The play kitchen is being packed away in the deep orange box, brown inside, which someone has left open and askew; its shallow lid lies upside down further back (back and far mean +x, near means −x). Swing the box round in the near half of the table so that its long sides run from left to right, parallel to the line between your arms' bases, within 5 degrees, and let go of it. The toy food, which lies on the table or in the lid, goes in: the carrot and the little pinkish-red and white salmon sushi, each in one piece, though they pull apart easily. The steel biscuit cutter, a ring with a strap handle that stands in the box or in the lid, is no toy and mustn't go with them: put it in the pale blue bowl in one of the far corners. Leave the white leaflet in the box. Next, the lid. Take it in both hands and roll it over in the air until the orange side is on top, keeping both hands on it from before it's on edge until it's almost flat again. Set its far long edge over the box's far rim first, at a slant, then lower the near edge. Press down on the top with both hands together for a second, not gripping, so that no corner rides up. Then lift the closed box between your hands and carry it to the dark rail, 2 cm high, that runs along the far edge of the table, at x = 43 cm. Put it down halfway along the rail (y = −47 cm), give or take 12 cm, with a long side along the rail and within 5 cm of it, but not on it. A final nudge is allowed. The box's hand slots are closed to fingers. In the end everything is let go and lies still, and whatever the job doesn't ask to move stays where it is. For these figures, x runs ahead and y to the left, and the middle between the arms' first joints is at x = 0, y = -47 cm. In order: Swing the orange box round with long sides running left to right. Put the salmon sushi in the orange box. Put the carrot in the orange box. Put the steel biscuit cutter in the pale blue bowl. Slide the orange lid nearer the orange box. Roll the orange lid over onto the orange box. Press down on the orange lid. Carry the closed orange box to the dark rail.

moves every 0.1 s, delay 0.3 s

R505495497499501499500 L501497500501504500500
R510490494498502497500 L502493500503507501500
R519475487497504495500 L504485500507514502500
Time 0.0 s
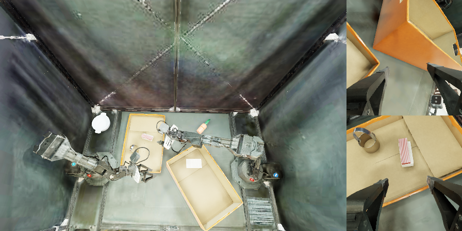C563 R474759344430568521536508593062 L472753286588546509543428446061

R526459481497505495500 L506478498511521502500
R536448470496506493500 L509471498516527503500
R544444463494507491500 L511468498520531504500
R554451456493508489500 L512471498522533506500
R561463454493509488500 L511475498524533508500
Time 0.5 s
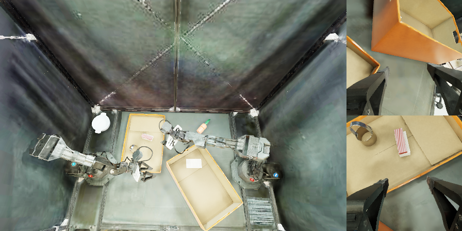C563 R483754341438575522545511589062 L472751286586550497535437431061

R566479452493509488500 L513480499524533510500
R567491451492508488500 L514484500524533511500
R568497451492508488500 L516486502523533512500
R568500452492508488500 L517488502523533513500
R568501452493508488500 L519490503522532514500
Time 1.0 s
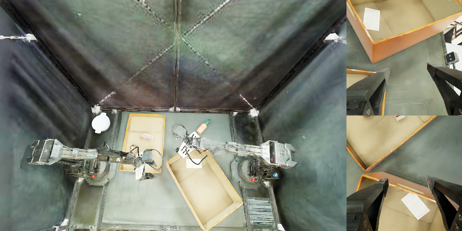C563 R509740322456587520560513579062 L476743285571566476499468405061

R568503452493508488500 L521490502521533514500
R568504452492508487500 L522492502520533515500
R568504452492508487500 L522493500520532515500
R564505456492508487500 L522493499519530515500
R560505459493507488500 L521493499517527514500
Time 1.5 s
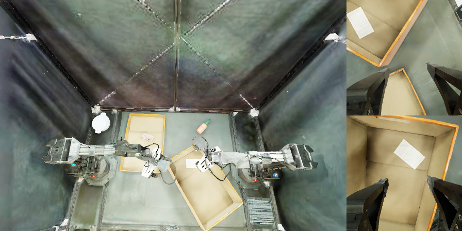C563 R539740301475596513574510566062 L482742288538589475454495411061

R550505466494505489500 L517493499514523512500
R543504471496504491500 L514492499512519509500
R529504481497502493500 L510490497508512505500
R518503488499500495500 L507489496505508503500
R510503494500500496500 L506489496503506501500
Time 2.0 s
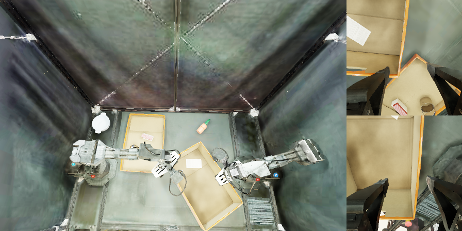C563 R565741283492600503584505554062 L490744291506599491422499437061

R508503494 L505489496502505500500
R508503495500500497500 L504489495501504500500
R509503494 L504489495501504500500
R509503495500500497500 L503489494501503499500
R508503494 L502488494500502498500
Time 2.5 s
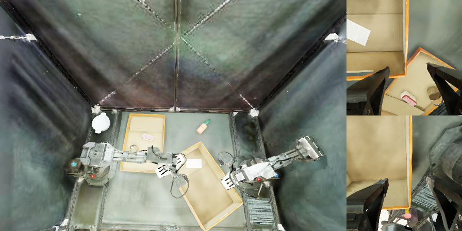C563 R572741278496600500585503552062 L492745291498600498417497445061

R505503496 L502488494499502497500
R503503498 L502488494499502497500
R502503500 L502488494499502497500
R502503500 L501488495499501497500
R501502500 L501488495499501497500
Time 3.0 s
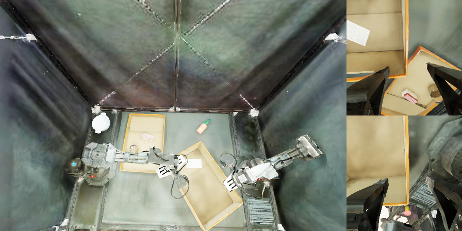C563 R575741276497600499586503551062 L492745291496600500415496447061

R501502500 L502488494499501497500
R501503500 L502488494499501497500
R500503499 L501488495499501497500
R500502499 L502488494499501497500
R500502499 L502488494499501497500
R501503500 L501488495499501497500
R500503499 L501488495499501497500
R500502499 L502488494499501497500
R501503500 L502488494499501497500
R501503500 L501488495499501497500
R500503499 L501488495499501497500
R500502499 L502488495499501497500
R501503500 L502488494499501497500
R501503500 L501488495499501497500
R500502499 L501488495499501497500
R500502499 L502488494499501497500
R500503499 L502488494499501497500
R501503500 L501488495499501497500
R501503500 L501488495499501497500
R500502499 L502488494499501497500
R500510499 L502495494499501497500
R500518499 L502503494499501497500
R500528499 L500516494
R501536499 L499524494
R501535499 L499524495
R501531500 L499520494
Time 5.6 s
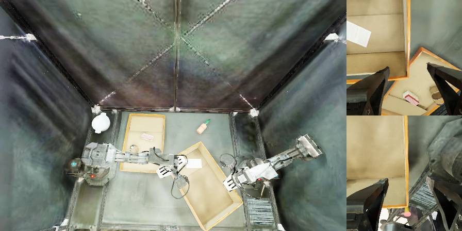C563 R575744276497600499586503551062 L493747291497600500415498447061

R501523500501499498468 L499512494499501498468
R501517500501499498468 L499506494499501499468
R501510500501499497460 L500500494499501499460
R501507500502499497466 L500496494499501499466
R501505501502499498478 L500494495499501499479
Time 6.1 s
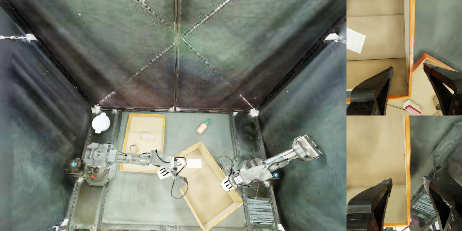C563 R575756276497600499586503551042 L493759291498600499415498447041

R500504501 L501493495
R500504501 L501493495
R500504501 L501493495
R500501501 L501490495
R500499501 L500488496
R499495500502498498497 L499485491500499498496
R498491499501496499497 L498481487500497498496
R496491496501492499497 L496480476500494498496
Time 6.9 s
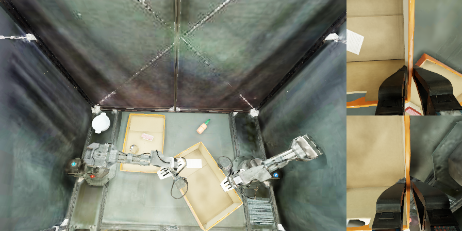C563 R575757276498600499586503551003 L493760291497600499415497447004

R494492494501490499497 L493480467500491497496
R492494492500487499497 L491482456500487497497
R491497492500485500497 L491484449500485497497
R490498493500483500497 L492486445499483497497
R489498493500481500497 L494486441499482497497
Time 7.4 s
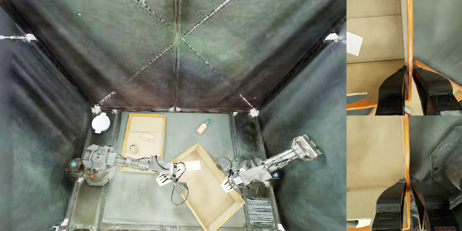C563 R575755276499600500581501559003 L491758282496600499420497440004

R489498495500479499497 L499487440499481497497
R490499497501479499497 L503490440500480498496
R489499500501479499497 L507491444500479498496
R488500502500479499497 L509491447499479498496
R487500506500480499497 L510491453499480498496
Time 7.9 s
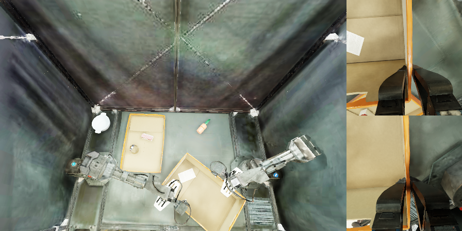C563 R571754274498600499561502579003 L488756257497600499440497420004

R485500507500480499497 L511491458499481498496
R482499509501482499497 L510490464499482498496
R479499510500483500497 L508489469499483498496
R476499511500485500497 L503489476499485499496
R473499511500486499497 L500488481500486498496
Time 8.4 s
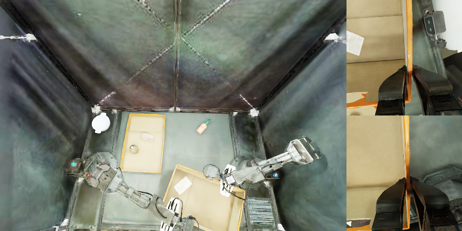C563 R566754277499600499534501594003 L492757235498600498467498406004

R467498511500488499497 L492489486500488498496
R464499511500490500497 L487490490499490498496
R459499510500492500497 L479489495499492498496
R455498509500493500497 L471485496499493498496
R451498507499494501497 L465483498499494498497
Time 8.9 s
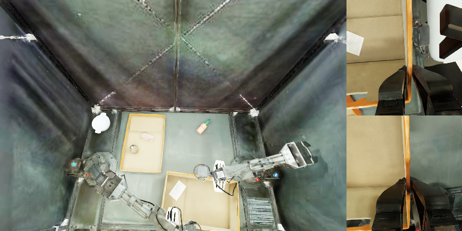C563 R555754282500600499512501599003 L492757225497600499488498401004

R450498506499495501497 L461484500499495498497
R451498505499497501497 L459484501498497497497
R452497503 L459484501498498497497
R457500502 L462487501498498497497
R461502501 L466490501499498497497
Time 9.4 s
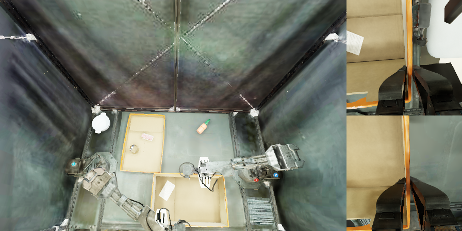C563 R536755287500600499503501600003 L479758224496600499497499400004

R471503501 L475491501499499497497
R479504501 L483492501499499497497
R488504501 L492493502499499497497
R493504500 L496494502499499497496
R495503500500499500527 L499492502499499498526
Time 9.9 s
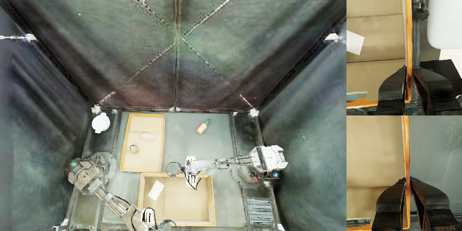C563 R521756287500600498502502600003 L464759224497600499498499400004

R496502500500499500527 L499492501499499498526
R496501500500499501519 L499492501499499498519
R496499500 L499491501
R497499500 L500490500
R498499500 L500490501
